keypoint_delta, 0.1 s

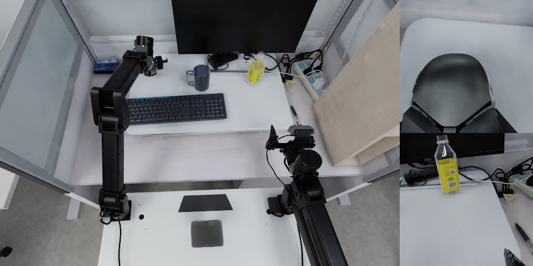R 308 710 398, -8 14 99, 99 12 6, 87. L -226 760 751, -12 75 65, 98 1 17, 61. Camera 816, 0 88 47, 100 0 0

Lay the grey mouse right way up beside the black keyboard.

R500500500 L516475480491495501515496508
